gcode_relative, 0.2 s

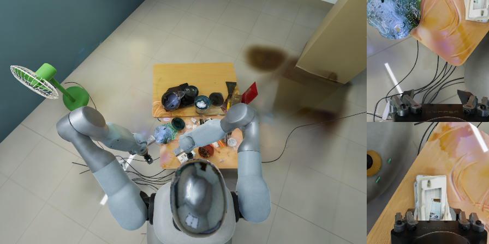R 327 4 47, 1 -1 -100, 85 53 0, 62. L 296 256 133, -1 0 -100, -82 -57 0, 82. Camera 4 32 1358, 40 -1 -92, -2 -100 0

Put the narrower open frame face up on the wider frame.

T1 G91 G1 X-0.2 Y-5.4 Z26.0 A0.0 B0.0 C0.0 S61.4
T2 G91 G1 X0.0 Y0.0 Z0.0 A0.0 B0.0 C0.0 S82.5
